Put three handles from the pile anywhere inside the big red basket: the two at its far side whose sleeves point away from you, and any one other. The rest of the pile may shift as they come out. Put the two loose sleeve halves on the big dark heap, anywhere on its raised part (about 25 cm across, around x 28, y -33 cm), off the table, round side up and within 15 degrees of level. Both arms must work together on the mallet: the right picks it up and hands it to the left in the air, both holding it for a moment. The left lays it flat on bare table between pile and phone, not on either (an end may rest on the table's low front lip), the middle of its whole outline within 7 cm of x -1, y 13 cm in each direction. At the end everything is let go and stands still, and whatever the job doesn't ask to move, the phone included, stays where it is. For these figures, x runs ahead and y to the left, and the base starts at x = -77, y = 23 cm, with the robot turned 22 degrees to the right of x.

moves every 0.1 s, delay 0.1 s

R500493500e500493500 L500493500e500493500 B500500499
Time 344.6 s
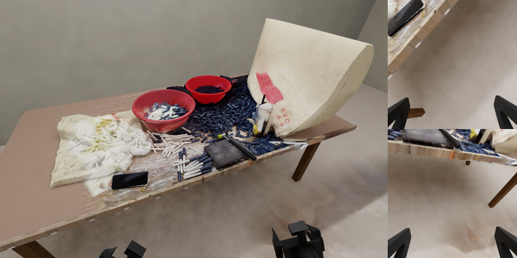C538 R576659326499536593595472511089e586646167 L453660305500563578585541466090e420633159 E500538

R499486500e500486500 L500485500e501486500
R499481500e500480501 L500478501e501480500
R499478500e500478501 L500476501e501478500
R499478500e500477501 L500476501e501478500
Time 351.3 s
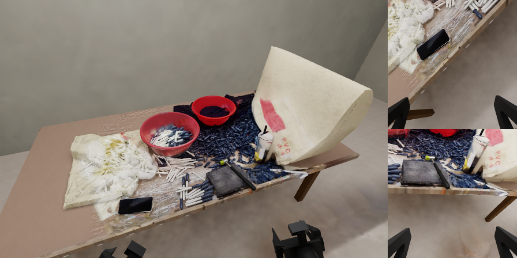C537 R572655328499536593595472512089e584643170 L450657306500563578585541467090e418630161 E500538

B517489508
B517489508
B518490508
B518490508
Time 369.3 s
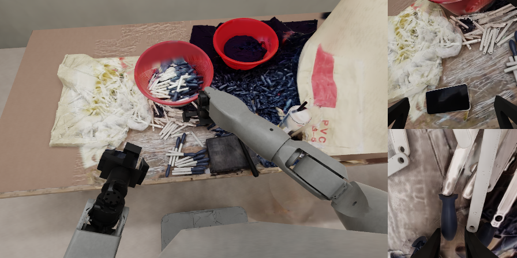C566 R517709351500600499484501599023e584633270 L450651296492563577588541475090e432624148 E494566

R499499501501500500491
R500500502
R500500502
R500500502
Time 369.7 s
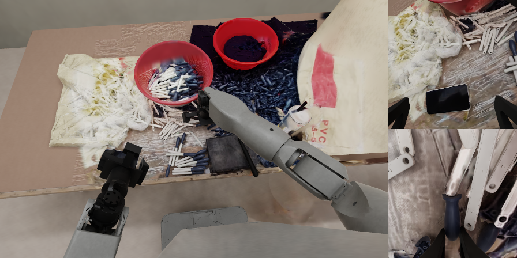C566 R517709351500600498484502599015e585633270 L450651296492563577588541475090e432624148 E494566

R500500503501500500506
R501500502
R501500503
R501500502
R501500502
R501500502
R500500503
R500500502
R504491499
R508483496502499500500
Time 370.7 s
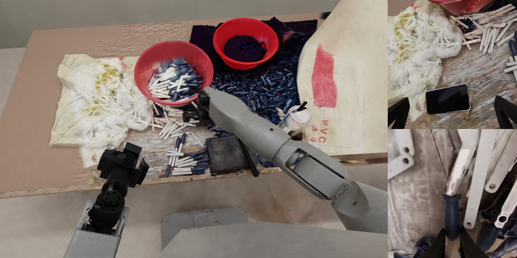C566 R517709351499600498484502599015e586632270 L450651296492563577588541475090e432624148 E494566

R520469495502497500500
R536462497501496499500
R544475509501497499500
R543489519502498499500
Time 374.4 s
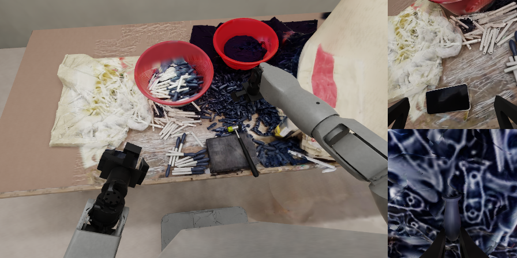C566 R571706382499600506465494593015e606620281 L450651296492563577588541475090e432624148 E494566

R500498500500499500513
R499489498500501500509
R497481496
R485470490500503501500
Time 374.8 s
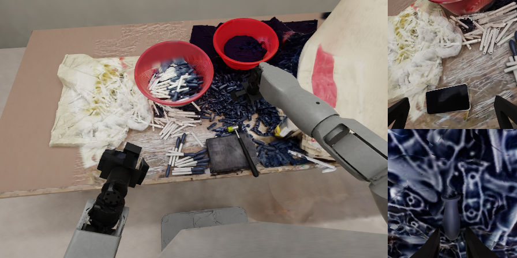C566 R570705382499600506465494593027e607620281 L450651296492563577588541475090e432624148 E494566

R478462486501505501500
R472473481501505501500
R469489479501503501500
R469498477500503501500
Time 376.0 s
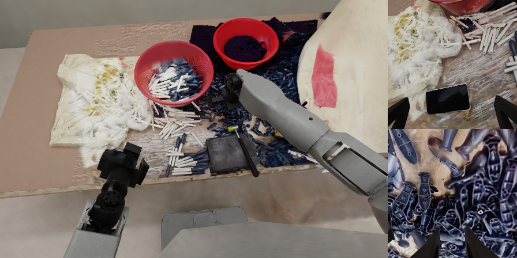C566 R543694364499600508479492597027e606626273 L450651296492563577588541475090e432624148 E494566

R469497480500502501500
R470499480500501501500
R476500484500501501500
R485499490
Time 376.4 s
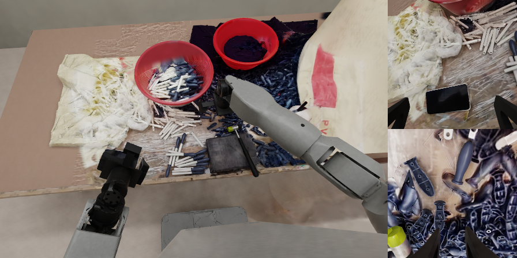C566 R533694357499600508482492598027e603628271 L450651296492563577588541475090e432624148 E494566

R489500493500501501500
R490501494
R490501494500501500500
R490501494
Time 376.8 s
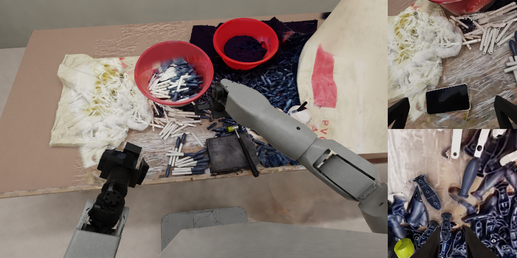C566 R529695355499600508484492598027e601630270 L450651296492563577588541475090e432624148 E494566

R491501494500501501500
R495500496
R496501497
R495501497e492505494
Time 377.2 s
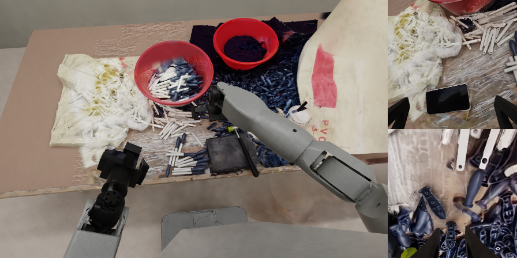C566 R526696353499600508485492598027e599631269 L450651296492563577588541475090e432624148 E494566

R493500497e490505493
R493500495
R496500495
R499499498
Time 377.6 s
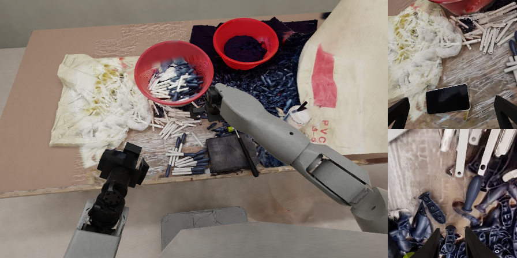C566 R524697352499600509485491598027e597632267 L450651296492563577588541475090e432624148 E494566

R500498499
R500498500
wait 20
R498500501
R497502503501501500500
R496502504
R495502504
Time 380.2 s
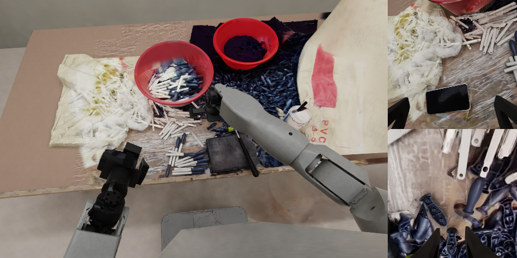C566 R524697352499600509485491598027e596632267 L450651296492563577588541475090e432624148 E494566

R495503505
R496502505
R495502506
R495501507502500500500e489502498
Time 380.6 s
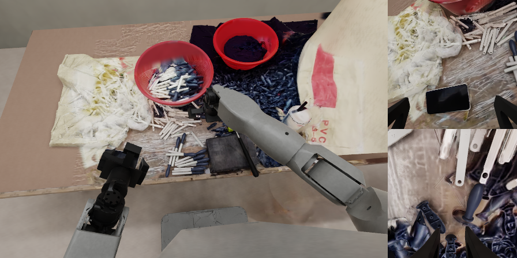C566 R523700353499600508486492599027e594633267 L450651296492563577588541475090e432624148 E494566

R495501506e489503497
R494501504
R494506501501500500500
R496505502
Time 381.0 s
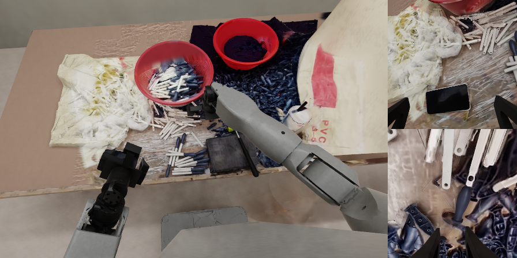C566 R521699356498599510486489598027e590633267 L450651296492563577588541475090e432624148 E494566

R495504502
R495504503
R495503504
R495503505502499500500
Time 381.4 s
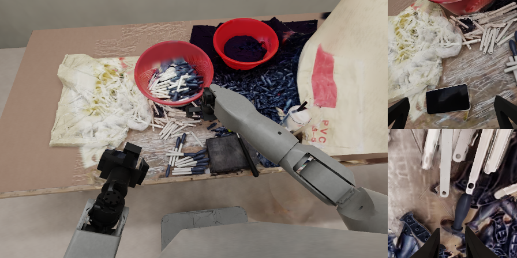C566 R520702357499599510487490599027e588634267 L450651296492563577588541475090e432624148 E494566

R494502506
R496502504
R496503504
R497504504
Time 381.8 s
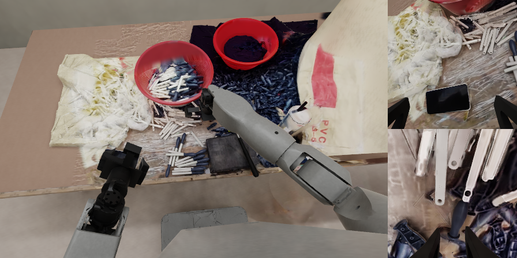C566 R519704358498599512486488598027e586634268 L450651296492563577588541475090e432624148 E494566

R498504503
R498504502
R498505503
R498504502
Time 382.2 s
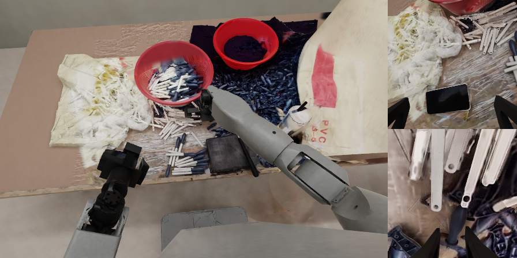C566 R519706359499599512486488598027e585634268 L450651296492563577588541475090e432624148 E494566

R498503502
R499504502
R499505501
R499506500
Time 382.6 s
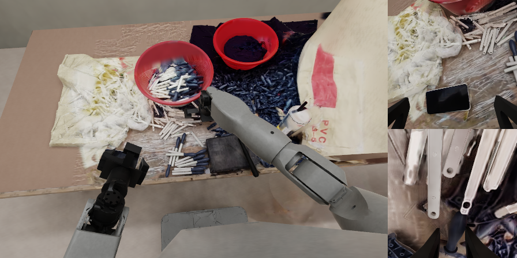C566 R518708359498599512486488598027e584634268 L450651296492563577588541475090e432624148 E494566

R500500500
R500500500500500500500
R501500499
hold
R500500499500500500483
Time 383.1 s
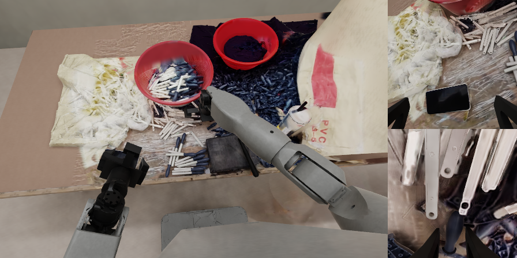C566 R518708359498599511486488598027e583634268 L450651296492563577588541475090e432624148 E494566

R499500499500500500483
R500500499500500500491
hold
hold
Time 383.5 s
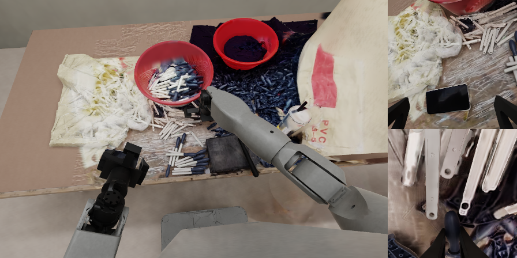C566 R518708359498599511486488598015e584634268 L450651296492563577588541475090e432624148 E494566

hold
R499499499500500500506
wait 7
R505490496500499500500
R509482492499498500500
R523469489499496499500
R538460494500496498500
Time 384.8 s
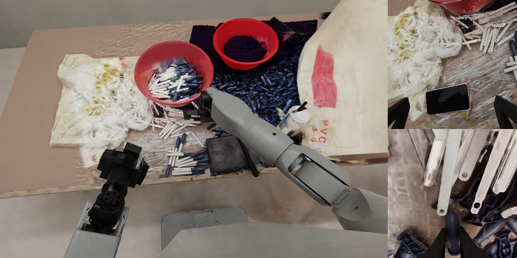C566 R518705355497600510483490598015e587634267 L450651296492563577588541475090e432624148 E494566

R546470505500496499500
R547486513500497499500
R544494515500498499500
R529495510
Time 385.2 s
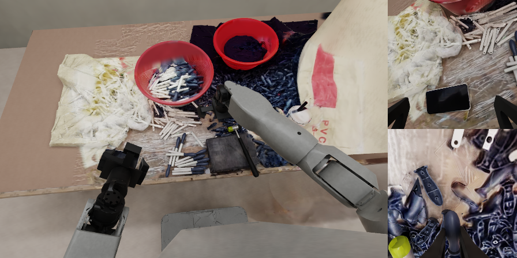C566 R534697355498600508477492597015e601632266 L450651296492563577588541475090e432624148 E494566

R529494510500498499500
R532495512500497499500
R538494514500497499500
R533494513
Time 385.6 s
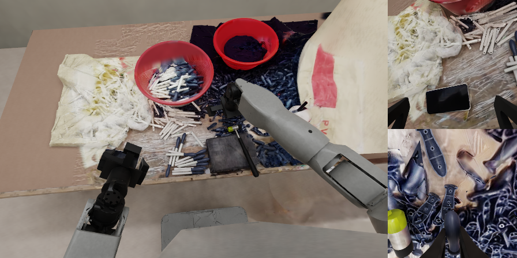C566 R544697357498600507472493596015e607630266 L450651296492563577588541475090e432624148 E494566

R534494513500499499500
R534494513500497500500
R539494514500497500500
R528493513
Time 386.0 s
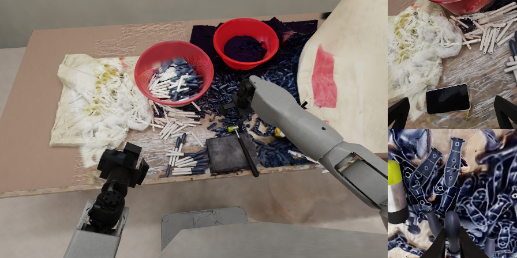C566 R556697360498600505468494595015e613627266 L450651296492563577588541475090e432624148 E494566

R527500517500499499500
R519505520
R515506520500498500500
R508502515
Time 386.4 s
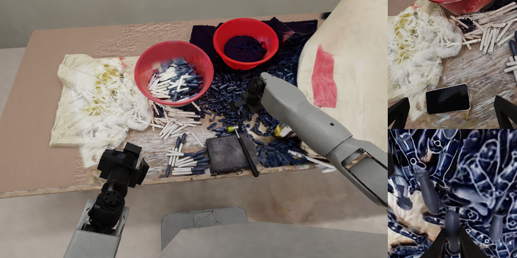C566 R569701365500600505466496594015e616625267 L450651296492563577588541475090e432624148 E494566

R504502513
R502503512501499500500
R501503511
R500501510
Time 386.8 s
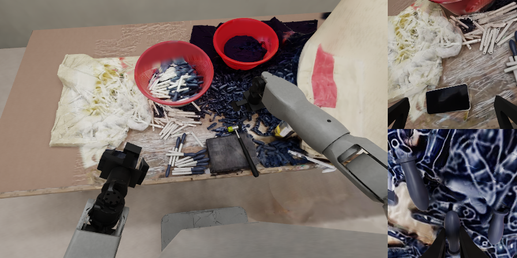C566 R570704368500600504465496594015e614625269 L450651296492563577588541475090e432624148 E494566

R500499510
R500497509
R500498508
R500500507
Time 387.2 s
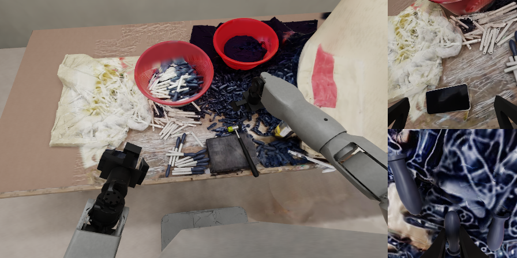C566 R570706369500600504465496594015e613625270 L450651296492563577588541475090e432624148 E494566

R500501506
R500500505
R500499504
R501498504
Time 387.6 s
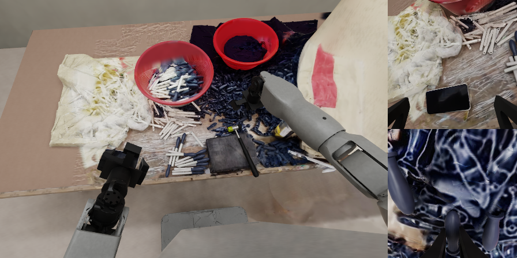C566 R570706371499600505465495593014e612625271 L450651296492563577588541475090e432624148 E494566

R501498503
R501499503
R501498503
R501498503
R500499502
R501499502
R501498501
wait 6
R500499500499499500514
R500499500499499500513
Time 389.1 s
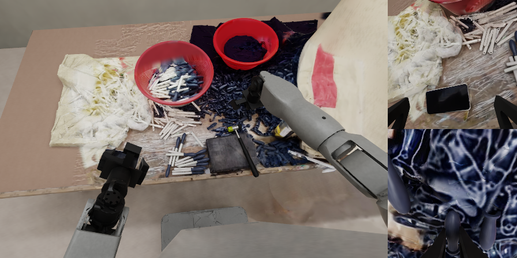C566 R570706371499600506465495593016e611625271 L450651296492563577588541475090e432624148 E494566

R498488499499501500509
R497477498499502501500
R491458496500504503500
R489445494500507504500
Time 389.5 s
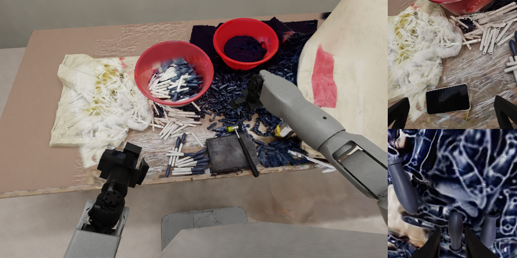C566 R568702369499600504466496594026e612624271 L450651296492563577588541475090e432624148 E494566

R485458487500507504500
R478479480500505503500
R471493471498504503500
R477499477498502502500
